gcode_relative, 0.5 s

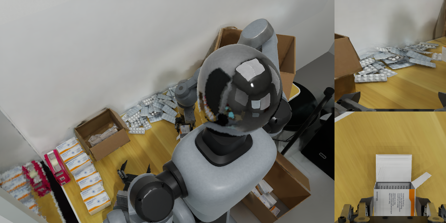R 320 -158 55, 0 0 -100, 47 88 0, 52. L 299 117 83, 69 -69 -22, -71 -71 0, 102. Camera -220 318 1216, 48 -33 -81, -57 -82 0

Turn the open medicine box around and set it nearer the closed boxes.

T1 G91 G1 X13.7 Y72.9 Z0.1 A0.1 B0.1 C13.7 S47.2
T2 G91 G1 X-0.1 Y-40.0 Z-9.4 A5.9 B4.6 C-10.7 S101.8
